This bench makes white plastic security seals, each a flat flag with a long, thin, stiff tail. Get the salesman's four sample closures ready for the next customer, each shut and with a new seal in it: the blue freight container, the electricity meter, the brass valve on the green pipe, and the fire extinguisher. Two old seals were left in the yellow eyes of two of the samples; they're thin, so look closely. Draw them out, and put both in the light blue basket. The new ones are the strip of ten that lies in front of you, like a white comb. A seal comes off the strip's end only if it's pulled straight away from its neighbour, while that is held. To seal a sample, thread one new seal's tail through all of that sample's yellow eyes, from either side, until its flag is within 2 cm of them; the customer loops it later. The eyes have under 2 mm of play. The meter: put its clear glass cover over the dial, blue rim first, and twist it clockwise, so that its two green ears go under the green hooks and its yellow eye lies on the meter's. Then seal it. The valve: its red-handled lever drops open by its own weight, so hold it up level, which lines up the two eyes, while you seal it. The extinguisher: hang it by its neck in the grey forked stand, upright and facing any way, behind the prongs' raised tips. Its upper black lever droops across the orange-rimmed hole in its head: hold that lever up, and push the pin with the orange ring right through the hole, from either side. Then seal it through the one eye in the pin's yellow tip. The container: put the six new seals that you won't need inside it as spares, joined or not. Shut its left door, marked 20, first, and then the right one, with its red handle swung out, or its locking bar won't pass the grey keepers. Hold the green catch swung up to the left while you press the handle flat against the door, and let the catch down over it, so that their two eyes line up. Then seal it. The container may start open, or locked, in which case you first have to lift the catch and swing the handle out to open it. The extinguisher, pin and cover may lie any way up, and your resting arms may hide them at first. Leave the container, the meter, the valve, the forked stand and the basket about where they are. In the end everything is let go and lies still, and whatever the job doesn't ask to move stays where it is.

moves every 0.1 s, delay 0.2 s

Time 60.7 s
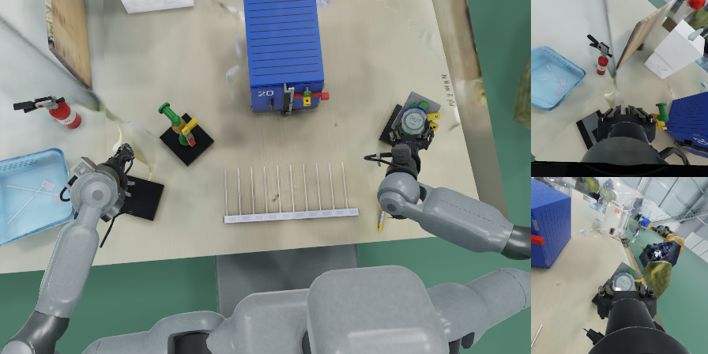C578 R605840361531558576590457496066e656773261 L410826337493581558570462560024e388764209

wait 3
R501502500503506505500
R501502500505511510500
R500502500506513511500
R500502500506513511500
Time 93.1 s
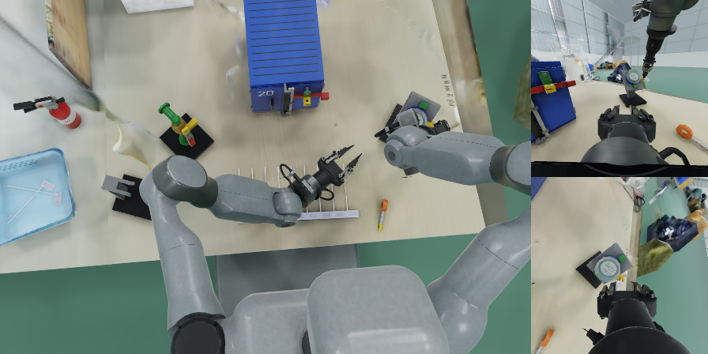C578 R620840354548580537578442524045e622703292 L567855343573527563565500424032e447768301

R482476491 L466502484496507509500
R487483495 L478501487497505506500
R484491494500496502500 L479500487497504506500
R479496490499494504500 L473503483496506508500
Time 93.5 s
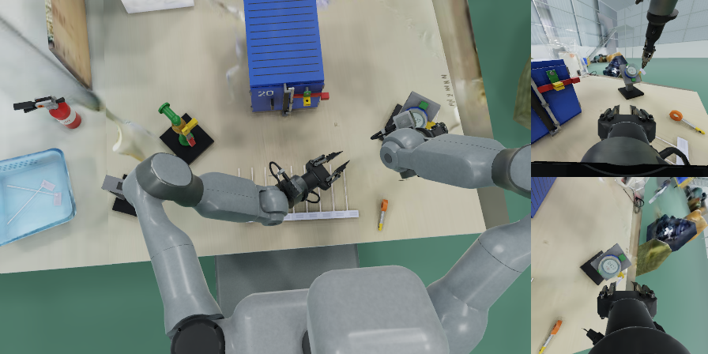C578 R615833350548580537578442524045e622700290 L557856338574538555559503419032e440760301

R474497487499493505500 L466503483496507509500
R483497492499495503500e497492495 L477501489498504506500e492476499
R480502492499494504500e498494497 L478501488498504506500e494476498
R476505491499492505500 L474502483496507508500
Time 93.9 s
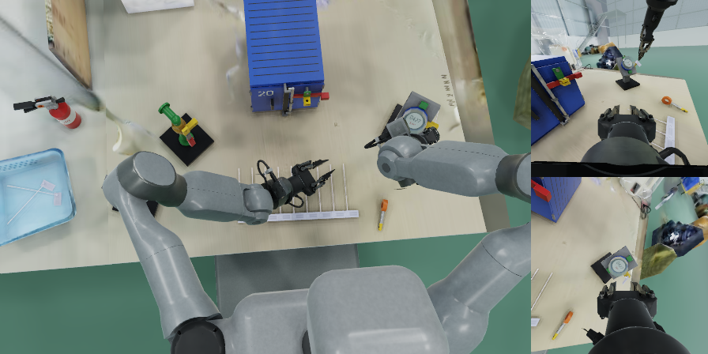C578 R607833346540583539578447532045e622698287 L546858332574548548552505415032e434751299

R471508485498490506500 L466503483496507509500
R480505490499493504500 L477501490498504506500
R479506490499493504500 L478502488497504506500
R473507490498491506500 L473502484496506508500
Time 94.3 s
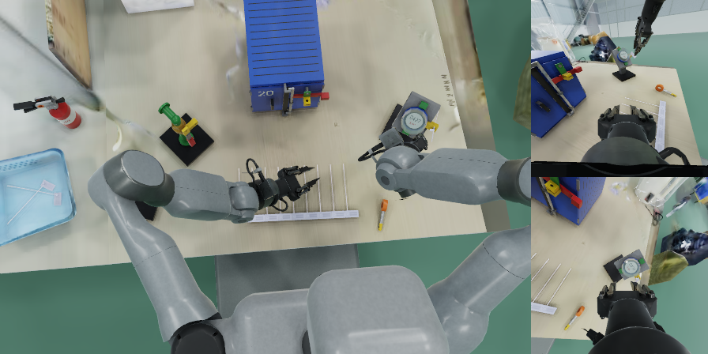C578 R598835342531586541577452542045e623697286 L536859326572557539544506411032e430741297

R469510485497490507500 L465502484496506510500
R481506491499494504500 L478501489498505506500e489486491
R480506490499494504500 L478501488498505506500e489488491
R474508489498491506500 L472502485496506508500
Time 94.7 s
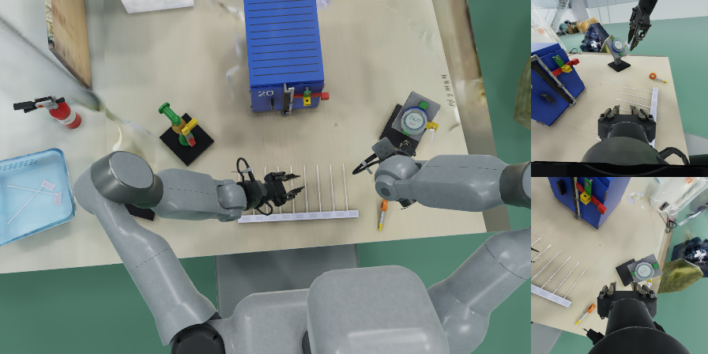C578 R588838337519589542575459552045e625698286 L525860320568567530536505407032e427733294

R469510485497490507500 L467502483496507509500
R480506490499494504500 L478501490498504506500
R480506490499493504500 L477502489497504506500
R474508488498491506500 L472502484496506508500
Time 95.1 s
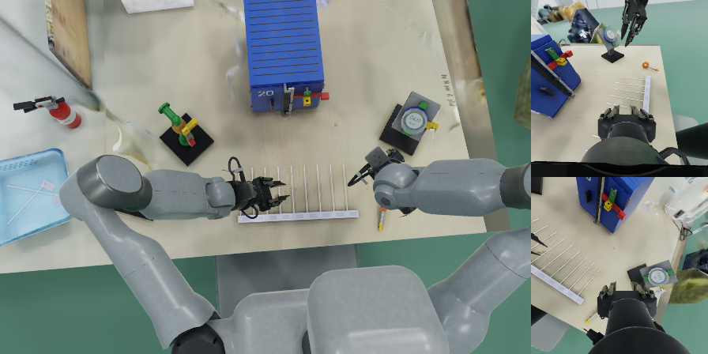C578 R578841333508591542571466561045e626700287 L515861314563575522528504404032e424727291

R470509485497490507500 L466502484497506510500
R480506490498494504500 L478501489498504506500e495490493
R480506491499494504495 L478502488497505506500e494491493
R474508489499491506495 L471502485496506508500
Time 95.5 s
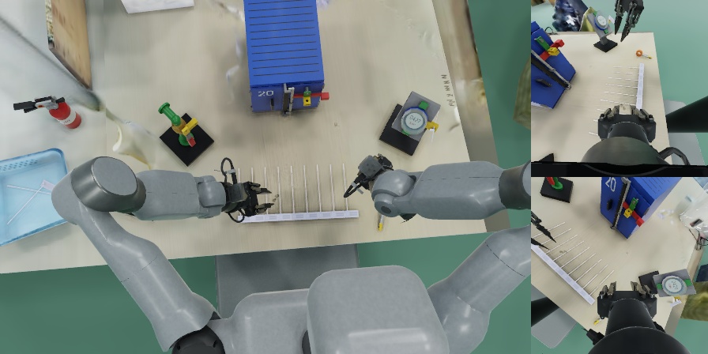C578 R569844329497592539566472570045e626703288 L504862308556582513520502402032e423721288

R470510485497490506500e504513506 L466502485497507509500
R481507489498494504500 L477501490498504506500
R479506491499494505500 L478502488497504506500
R474508488498491506500 L472502484496507508500
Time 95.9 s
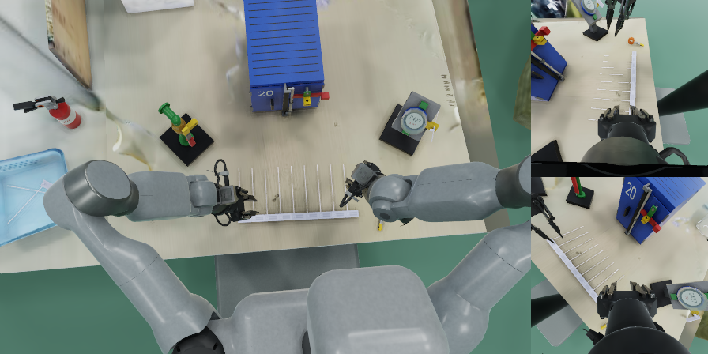C578 R559847324486592536559478578041e626706290 L493863302548588505512499401032e423716286

R471510485497490506500 L466503483496507510500
R481506491498494504500 L477501490498504507500e500493496
R479507491499493505500 L491500495499502503500e497499497
R471508489499490506500
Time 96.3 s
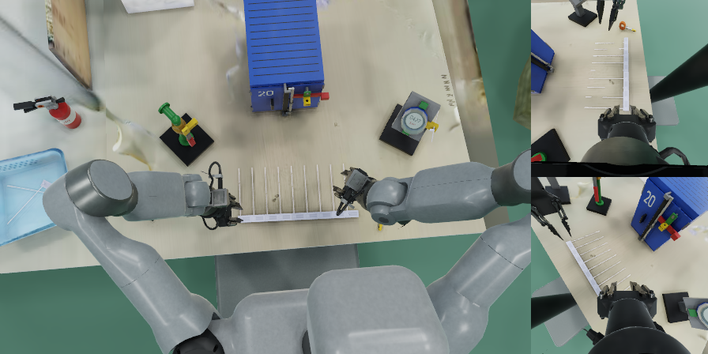C578 R550850319475592531551485585041e626710293 L482864296538593497505495400032e424713285

R470511485497489506500
R468510486497489506500
R468511486498490507500
R469510486498490507500e493518513
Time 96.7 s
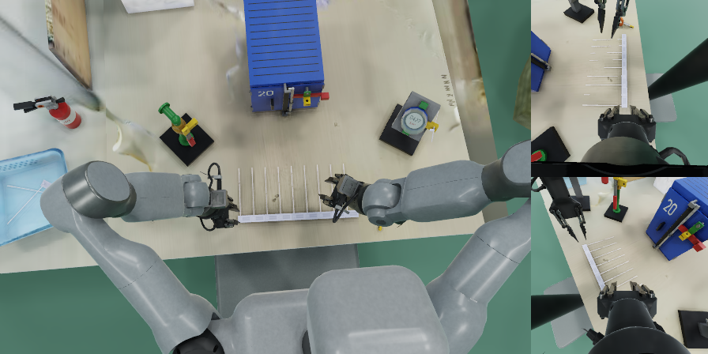C578 R538854314463590524539492592041e623714297 L482864296538593496504494400032e423713285

R470511485497489506500
R468510486498489507500
R469510487498490506500
R469512485497490506500
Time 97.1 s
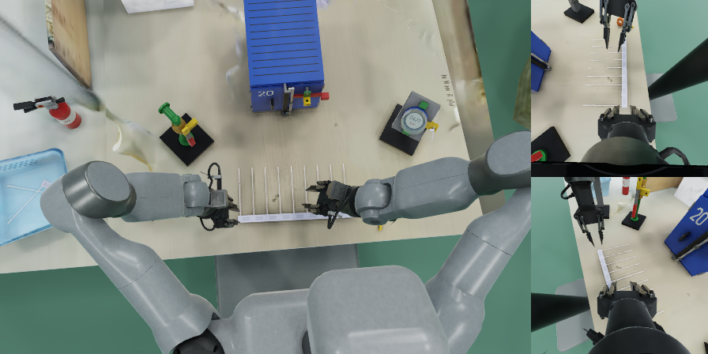C578 R525857308451586515525498597041e619720302 L482864296538593496504495400032e423713285

R468511486498489507500
R471510487498490506500
R482507492499494503500
R484505494500495503495e495513505
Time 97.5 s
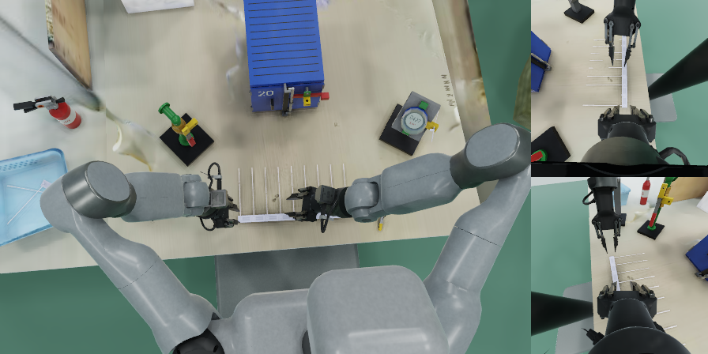C578 R513862302442582504510503599041e614726307 L482864296538593497504495400032e423713285

R484504493499494504495e496513505
R484504494499495504500
R488504497499496502500
R489503496499497502500
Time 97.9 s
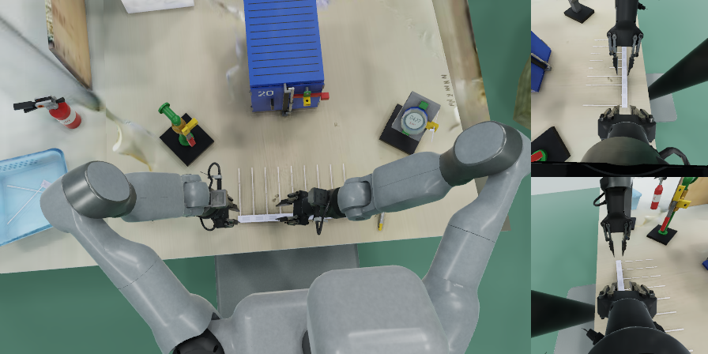C578 R507864299439579498502505600037e610731309 L482864296538593497504495400032e423713285

R491502499500498502500
R492502498500498502500
R492501498500498502500
R492501497500497501500
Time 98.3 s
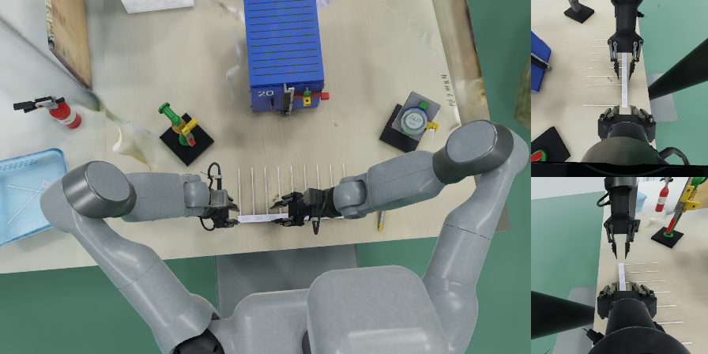C578 R504865298437578495499505600037e608733311 L482864296538593497504495400032e423713285

R493501498
R495500500
R498500501
hold
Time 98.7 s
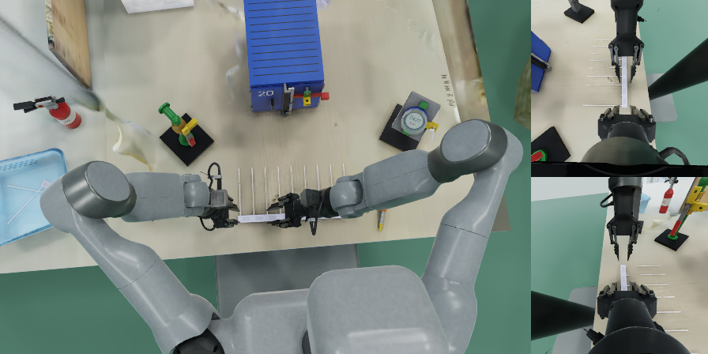C578 R502865296437577493496506600037e607734311 L482864296538593497504495400032e423713285

hold
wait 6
R492509499 L506511500
R485519498 L511521500
R485520495 L510523499
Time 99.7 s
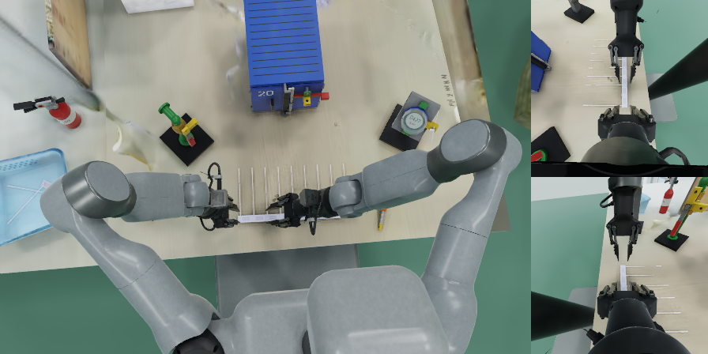C578 R501866297437577494497505600037e605736312 L483865296538593497504495400032e424714286

R487515495 L507518500
R492509497 L503511501
R495504499 L501506501
R498501499499500501463 L500503502500499500468
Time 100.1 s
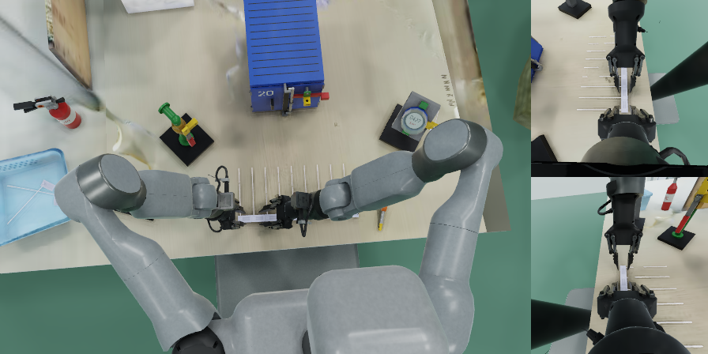C578 R496872296437577494496505600037e600741314 L486872295538593496504494400032e426720290

R499500500499500501463 L500502501500500500468
R500500500500500500474 L500501501500500500478
R500500499500500500482 L500501501500500500483
R500500499500500500482 L500501501500500500483
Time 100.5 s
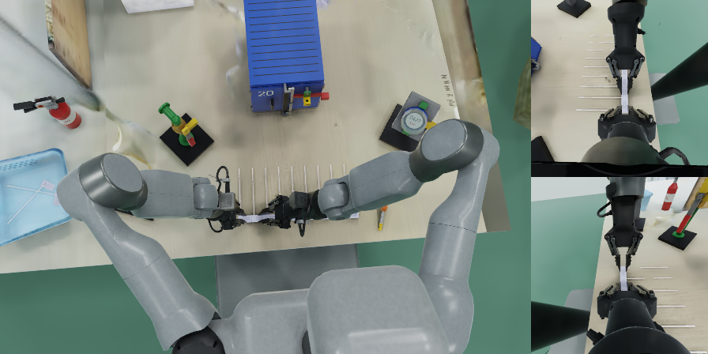C578 R495873296436577493496506600019e600742314 L487872296538593496504494400019e426721290

R500500498500499500482 L500501501500499500483e496502498
L496501501e494502496
L492501500
L488501500
L486501501
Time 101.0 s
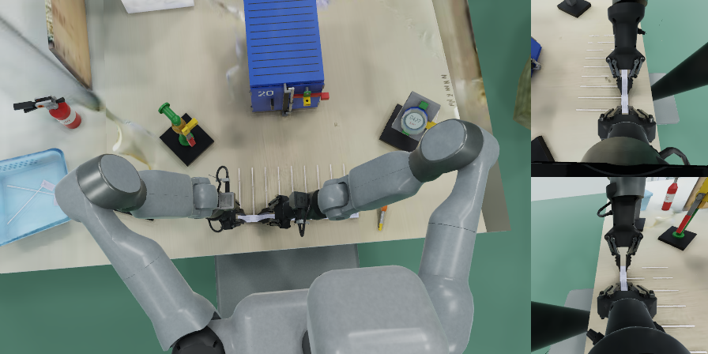C578 R495873296436577493496506600019e600742314 L486872296538592496504494400019e425721290

L488496501
L492491501
R501500500500500500516 L496485501
R501500500500500500516 L498483500
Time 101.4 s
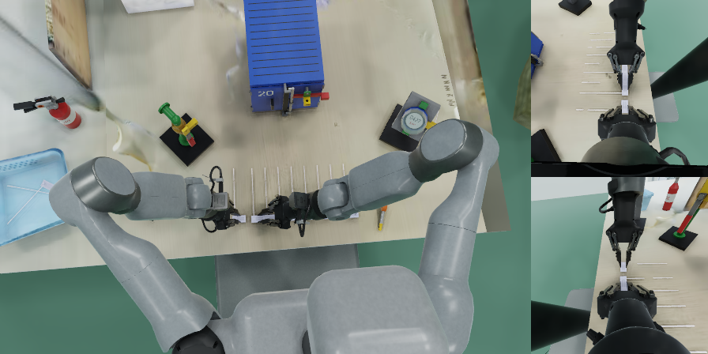C578 R495873296436577493496506600019e599742314 L482871296537593496504494400019e423719288

R501499500499500500513 L499482500
R502498501500500500505 L499482499
R506492503 L500486499
R509489502 L499491500e493495492
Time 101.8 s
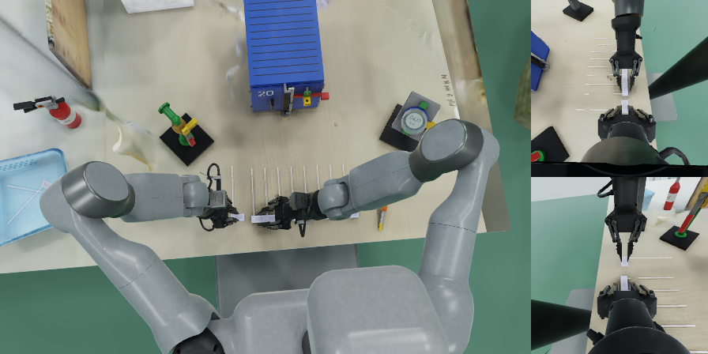C578 R496872296436577492495506600033e601741314 L482863296538593496504495400019e422713284

R510488502e516492495 L499494499e494498493
R508491503e514494495 L500495500
R505491503 L501496500
R504492503 L500497500
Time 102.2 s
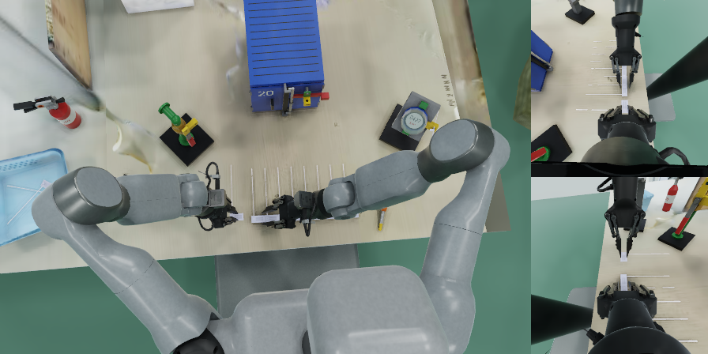C578 R499869296437577493495506600033e604738313 L481861296537593496504494400019e421711282

R505493502 L500497500
R506494502 L500497500
R505494501 L500497500
R503496501
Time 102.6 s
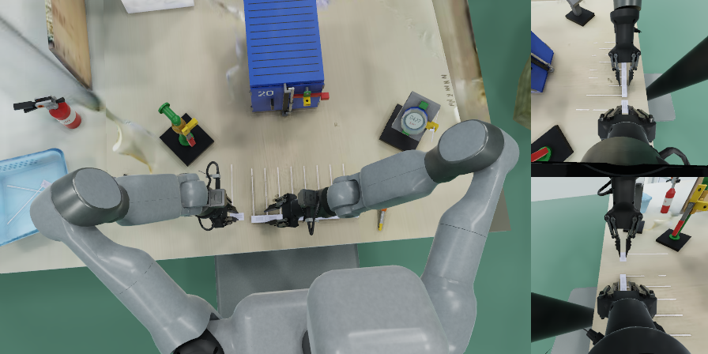C578 R501866296436577493495506600033e607736312 L482859296537593496504494400019e420710281

R502499501
hold
hold
hold
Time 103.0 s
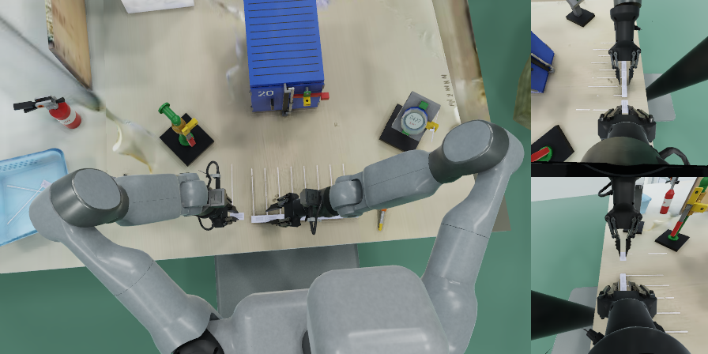C578 R502865297436577493495506600033e609736311 L482859296538593496504494400019e419710280

hold
R498494508504505505500 L503496512501493497490
R497489515508510509500 L506491524501485494490
R499488513508511510506 L508488533503482493490
R499488512508511510506 L508488534503482493490
R499488513508511510507 L508489532502482494490
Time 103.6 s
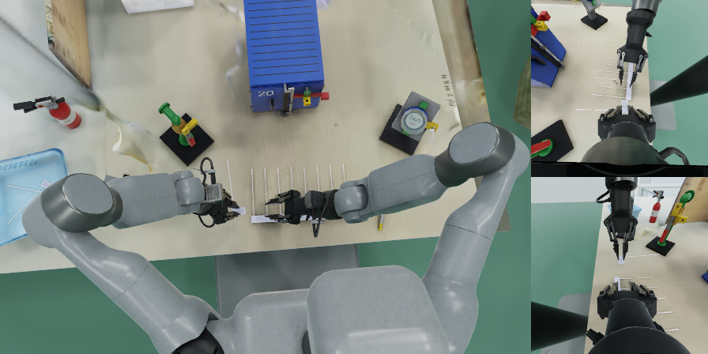C578 R500861302429570507506496600035e613738309 L484856303544590504521494402019e416711277

R499489512508511510505 L507489533502482494490
R499489513508511511506 L509489532502482493490e483513489
R499489512508511511500 L508489531502482493490e484515489
R499490513508512510505 L508489531502482493490
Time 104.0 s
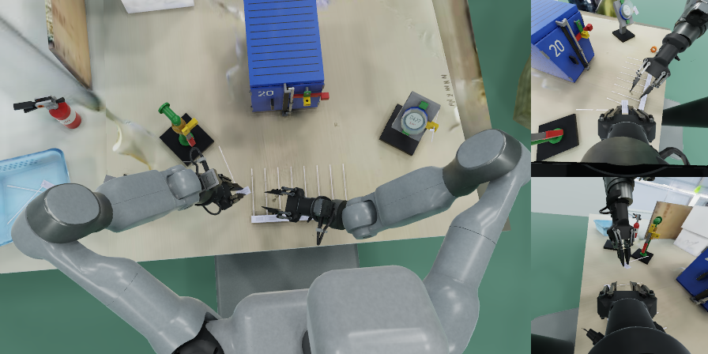C578 R499855310422555528523484596042e618746307 L487851315549585519545493411019e410714273

R497489512508511510500 L508489531502483494490
R497489512508510510506 L508490530502483494490
R498491512507509509500 L508490527502485494490
R498495508505507507500 L505494518501489496490
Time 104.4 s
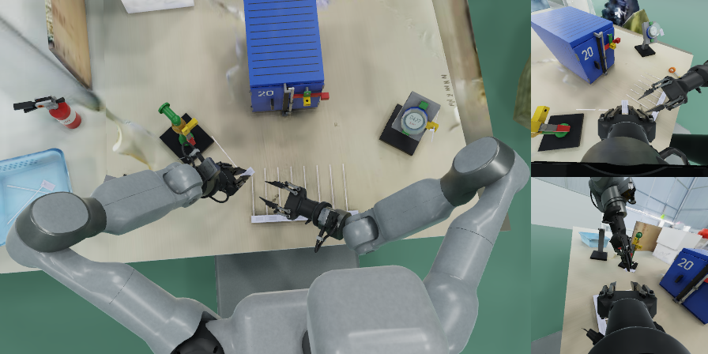C578 R499849316421539547540476588047e619757306 L490847327550580533566490426019e406718271

R497495508505507507500 L502497509501495498490
R497493509506507507500 L501499503
R497494508505506506500
R497497504502504504500
